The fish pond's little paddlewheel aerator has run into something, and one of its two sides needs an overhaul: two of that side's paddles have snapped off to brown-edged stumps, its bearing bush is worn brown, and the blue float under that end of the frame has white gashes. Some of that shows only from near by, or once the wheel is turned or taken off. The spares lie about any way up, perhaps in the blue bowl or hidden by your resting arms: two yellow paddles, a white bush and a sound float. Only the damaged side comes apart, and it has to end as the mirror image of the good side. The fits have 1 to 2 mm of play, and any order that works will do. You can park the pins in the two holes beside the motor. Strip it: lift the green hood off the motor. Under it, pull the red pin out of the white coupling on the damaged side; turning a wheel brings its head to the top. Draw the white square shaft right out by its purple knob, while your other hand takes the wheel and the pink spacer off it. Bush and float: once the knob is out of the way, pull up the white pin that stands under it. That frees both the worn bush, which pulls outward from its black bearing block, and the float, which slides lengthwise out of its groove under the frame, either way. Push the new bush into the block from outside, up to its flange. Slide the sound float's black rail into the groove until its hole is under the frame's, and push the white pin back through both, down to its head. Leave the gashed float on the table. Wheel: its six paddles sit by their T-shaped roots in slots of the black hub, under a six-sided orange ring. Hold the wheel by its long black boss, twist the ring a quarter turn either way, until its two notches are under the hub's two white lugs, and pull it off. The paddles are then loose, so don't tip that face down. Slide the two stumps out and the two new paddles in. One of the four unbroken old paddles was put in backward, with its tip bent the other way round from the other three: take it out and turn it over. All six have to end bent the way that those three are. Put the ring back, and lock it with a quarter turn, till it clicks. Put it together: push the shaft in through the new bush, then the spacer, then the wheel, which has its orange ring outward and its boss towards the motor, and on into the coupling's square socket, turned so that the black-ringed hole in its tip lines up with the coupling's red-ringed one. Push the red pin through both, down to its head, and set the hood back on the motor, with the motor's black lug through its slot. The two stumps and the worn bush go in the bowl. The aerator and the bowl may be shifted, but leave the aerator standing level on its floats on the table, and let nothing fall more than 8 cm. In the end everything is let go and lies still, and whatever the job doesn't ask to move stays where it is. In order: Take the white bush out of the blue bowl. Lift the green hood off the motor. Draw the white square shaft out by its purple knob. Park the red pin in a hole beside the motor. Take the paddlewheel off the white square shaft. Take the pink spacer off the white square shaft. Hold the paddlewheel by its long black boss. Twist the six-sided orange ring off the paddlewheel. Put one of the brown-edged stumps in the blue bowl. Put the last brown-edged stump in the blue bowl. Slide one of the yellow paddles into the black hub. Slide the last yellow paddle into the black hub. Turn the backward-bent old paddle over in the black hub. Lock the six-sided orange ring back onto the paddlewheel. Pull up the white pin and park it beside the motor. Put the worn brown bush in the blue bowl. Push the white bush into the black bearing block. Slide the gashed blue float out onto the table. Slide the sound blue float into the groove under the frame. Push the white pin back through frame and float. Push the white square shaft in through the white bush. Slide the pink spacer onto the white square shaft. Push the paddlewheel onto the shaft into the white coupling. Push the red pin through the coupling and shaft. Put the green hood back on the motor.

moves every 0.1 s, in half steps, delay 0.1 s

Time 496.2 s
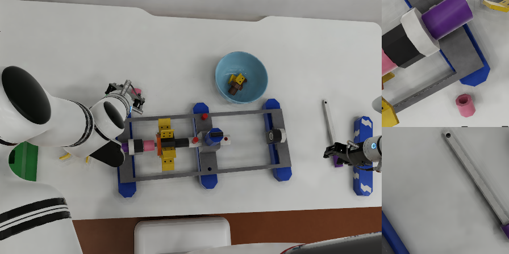C574 R634704278494600502593507463035e657574257 L498700317513586549409492540040e469579268

R543508476503464494500 L515522512510468481500
R539506476503466494500 L510514505507482489500
R532506477500474496500 L502508496
R524504482500478498500
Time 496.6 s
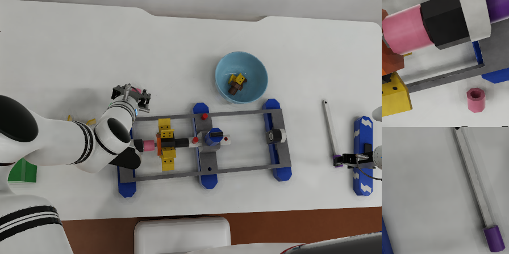C574 R641705274497600503599503488035e660574253 L501703319514582556403500524040e465588264

R515504489500490498500
R515504491500492498500
R511502491500488498500
R515502487500488498500
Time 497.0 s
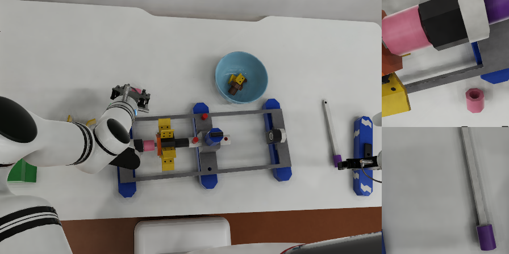C574 R644705272498600503600502499035e661574252 L501703319514582556403500524040e465588264

R513504489500488498500
R513504487500490498500
R513504489500488498500
R509502491500492500500
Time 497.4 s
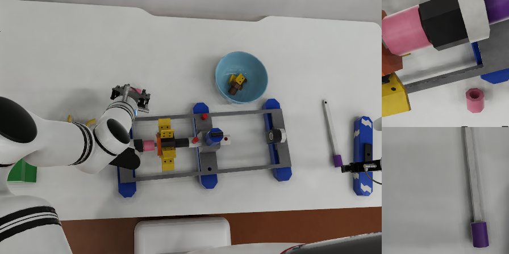C574 R647706271499600504600501508035e661573251 L501703319514582556403500524040e465588264

R505500494
R502500496
R500502496
R500502496
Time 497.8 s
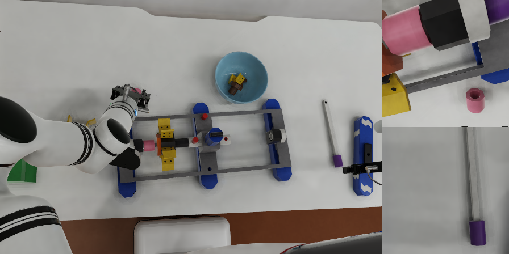C574 R648706270499600504600501510035e662574251 L501703319514582556403500524040e465588264

R500502496
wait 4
R498520518
R497536534
R490540535
R490528521
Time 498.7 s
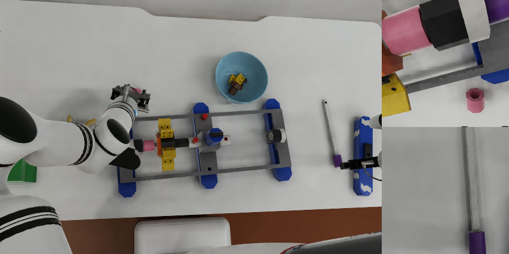C574 R648710275499600504599500510035e660578252 L501703319514582556403500524040e465588264

R493526507
R496526504
R496524500
R496520500
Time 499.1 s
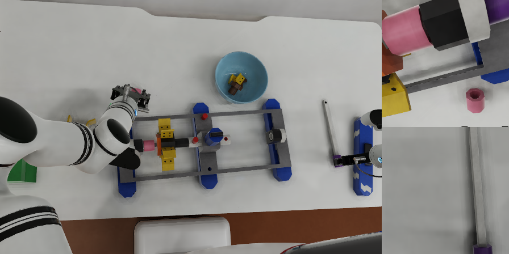C574 R648715277499600504600501510035e658584253 L501703319514582556403500524040e465588264

R498516502
R498514502
R498514500
R496514500
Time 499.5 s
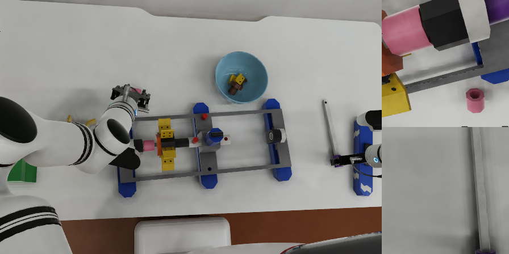C574 R648719278499600504600501510035e658587253 L501703319514582556403500524040e465588264

R496512500
R498508500
hold
R498500500502500500464
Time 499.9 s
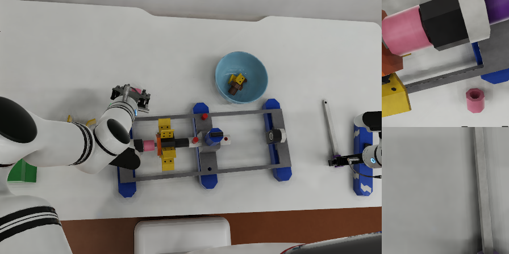C574 R647721278499600504600501510035e657589253 L501703319514582556403500524040e465588264

R498500500502500500464
R500498502500500500477
R502498504500500500479
R500498502500500500479
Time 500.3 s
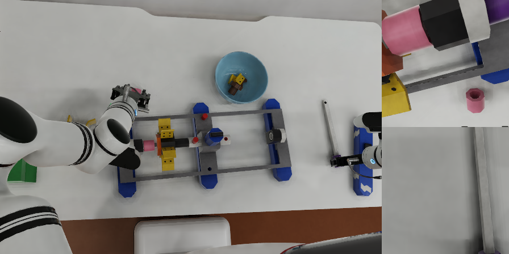C574 R647721277499600504600501510022e657589253 L501703319514582556403500524040e465588264

R500500500500500500479
hold
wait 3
R500470504500494500490
R499442506500488500490
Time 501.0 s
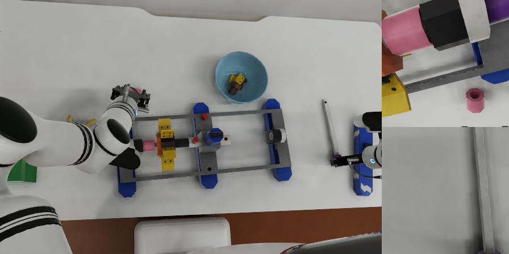C574 R647720277499600504599501511022e657588253 L501703319514582556403500524040e465588264

R506450517502476498490
R510470521502466498490
R502484518502464500490
R504488517500466502490
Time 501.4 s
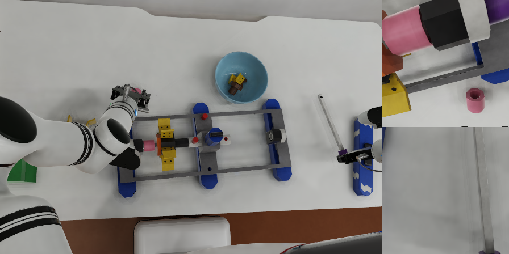C574 R647712281498600505595500531022e659582253 L501703319514582556403500524040e465588264

R507490511500466500490
R505490513500468500490
R503492512498464500490
R503492514500466502490
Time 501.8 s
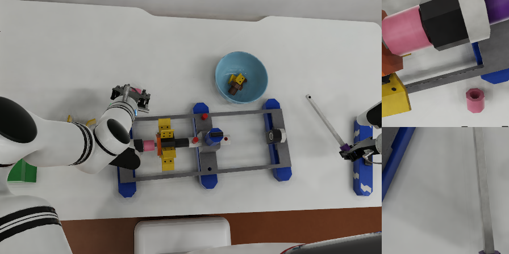C574 R648709285497600505583500556022e660582251 L501703319514582556403500524040e465588264

R499492510500464502490
R501492510498464502490
R499492514498466502490
R497494512500466502490
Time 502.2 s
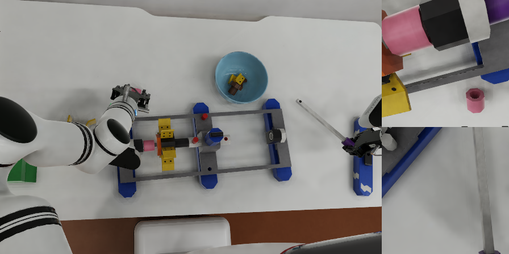C574 R649707288495600504564500577022e660583251 L501703319514582556403500524040e465588264

R497494510500464502490
R499492512500464502490
R499492512500464502490
R497492514500464502490
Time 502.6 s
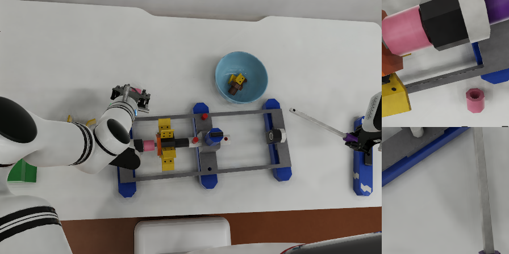C574 R649705292493600503540500592022e660585251 L501703319514582556403500524040e465588264

R496492516498464500490
R494490517500464502490
R492492517500464502490e491518505
R497494514500468502490
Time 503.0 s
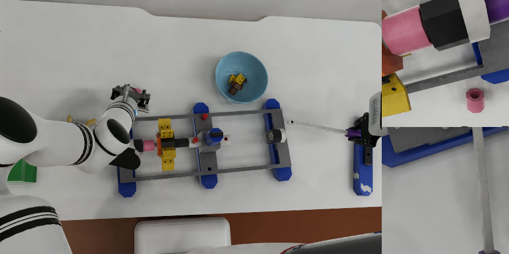C574 R649703296493600501513500599022e658586253 L501703319514582556403500524040e465588264

R496500502498478502490
R496508500498488500490
R487512505500488502490
R487514505500486502490
